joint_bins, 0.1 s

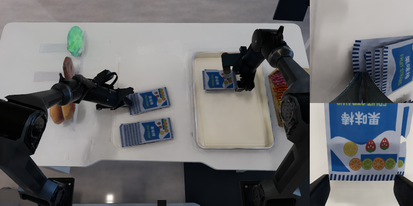R joints 3 114 -82 4 63 -89, 380 -267 55, -3 8 -100, 100 1 -3, 72. L joints -16 107 -48 -65 34 27, 301 107 19, 12 -56 -82, 18 -80 57, 0. Camera -25 -1 857, 36 2 -93, 1 -100 -1

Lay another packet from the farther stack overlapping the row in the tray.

127 129 129 128 126 128 168 128 128 128 128 128 128 0
